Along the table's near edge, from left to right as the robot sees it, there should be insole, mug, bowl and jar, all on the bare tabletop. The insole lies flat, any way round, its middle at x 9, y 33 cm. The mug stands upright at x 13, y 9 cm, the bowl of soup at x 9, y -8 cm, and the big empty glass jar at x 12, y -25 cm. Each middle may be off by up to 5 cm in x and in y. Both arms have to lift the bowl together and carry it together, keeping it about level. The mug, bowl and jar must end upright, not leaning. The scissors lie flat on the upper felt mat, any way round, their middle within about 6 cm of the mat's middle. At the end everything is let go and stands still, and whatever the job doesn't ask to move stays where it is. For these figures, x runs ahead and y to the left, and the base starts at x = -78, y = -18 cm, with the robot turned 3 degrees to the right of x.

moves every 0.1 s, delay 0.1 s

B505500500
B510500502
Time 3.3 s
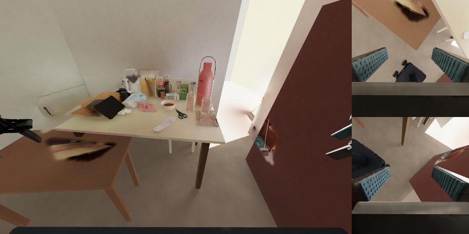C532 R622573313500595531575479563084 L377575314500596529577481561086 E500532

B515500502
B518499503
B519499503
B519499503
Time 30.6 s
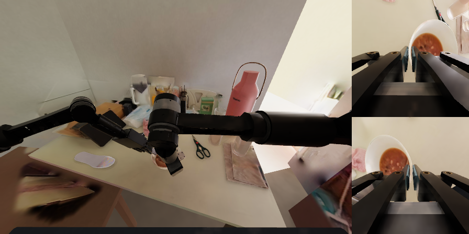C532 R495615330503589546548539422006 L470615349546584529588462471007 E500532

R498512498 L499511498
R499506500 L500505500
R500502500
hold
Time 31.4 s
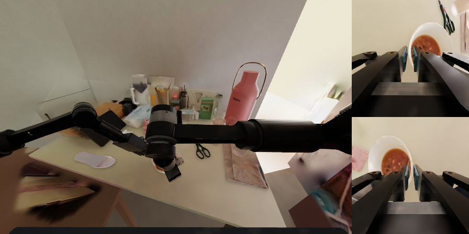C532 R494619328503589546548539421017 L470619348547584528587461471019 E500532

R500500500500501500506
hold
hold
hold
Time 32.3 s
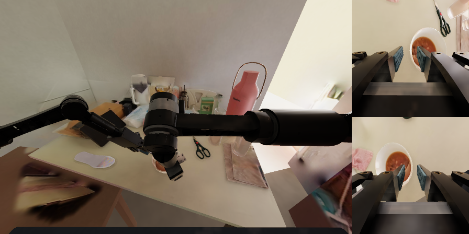C532 R496610325504589546548538421027 L464610347546584528588462471030 E500532

R551483518500500492507 L446486511496494509500
R557486522499500490510 L442489512496493510500
R559485524499499490508 L442490513496492510500
R560485524499500491509 L441489513495492510500
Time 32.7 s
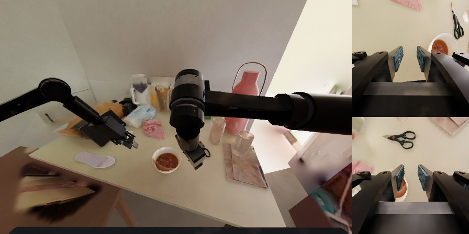C532 R518601332515588545555531422031 L442603351532591526594473481030 E500532

R559484523499500491507 L442489512495493510500
R558484523499500491509 L442489512496493510500
R559484523499500491508 L442489512496493510500
R559484524499500491510 L444490511496493510500
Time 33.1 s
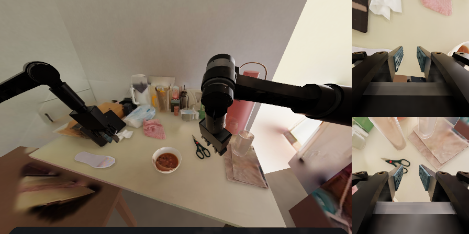C532 R544594342527586544560521423036 L416599357514596523599487493030 E500532

R560484524499500491508 L448490511496494509500
R560485523499500491510 L462493508497495506500
R560486523499500491508 L474495506498496504500
R557491522499500491509 L487498503499499503500
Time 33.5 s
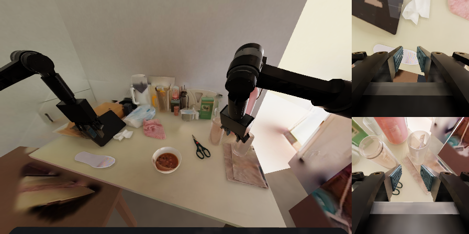C532 R569587352538582543564511424043 L396595361501598518600498502030 E500532

R556494522499500491508 L497500501
R542500516499500493508
R528506510500501495506
R513505505500500497505
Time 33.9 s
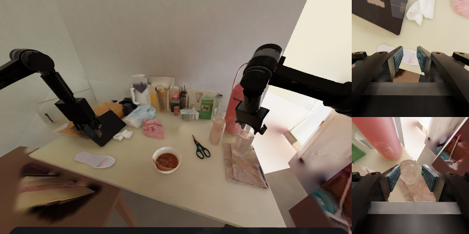C532 R590586360548577543565502424048 L394595362500598518600500503030 E500532

R502502501500500499505
R500500500500500500505
R500500500499500500505
R504506498
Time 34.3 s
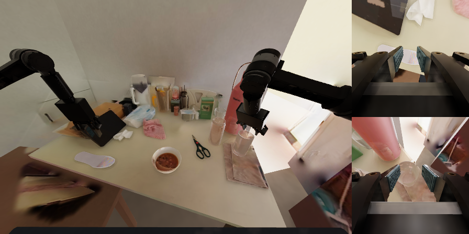C532 R592587360549576542565501424048 L394595362500598518600500503030 E500532

R508512495
R511519494500500500492
R513523495500499500492
R510523499499499500490
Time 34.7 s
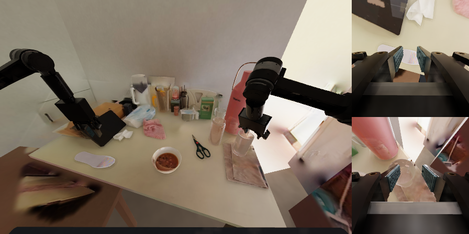C532 R595593358549576542565500424045 L394595362500598518600500503030 E500532

R508522503
R506518504
R505515503
R502508502
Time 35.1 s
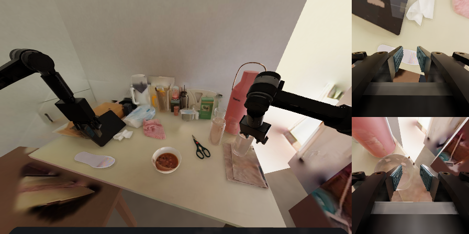C532 R598601359549577542566500425040 L394595362500598518600500503030 E500532

R501503500
R500501500
hold
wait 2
R500500500500501500468
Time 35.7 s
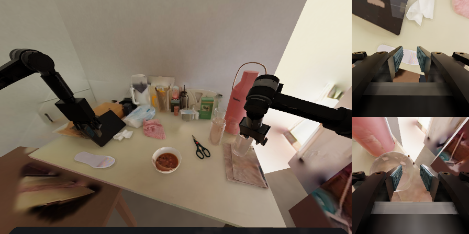C532 R599603359549577542566500425040 L394595362500598518600500503030 E500532

R500500500500501500468
R500500500500500500480
R500500500500500500495
R500500500500500500495
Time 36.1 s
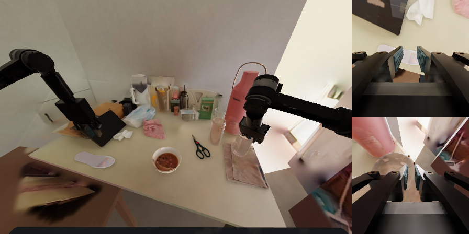C532 R599603360549577542565500424013 L394595362500598518600500503030 E500532

R500500500500500500495
R500489500
R500479500
R500476500
R500477501
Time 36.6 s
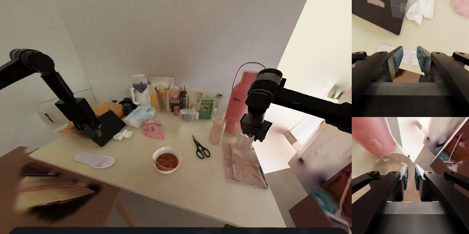C532 R599598359549577541566499425013 L394595362500598518600500503030 E500532

R500487501
R500497500
hold
hold
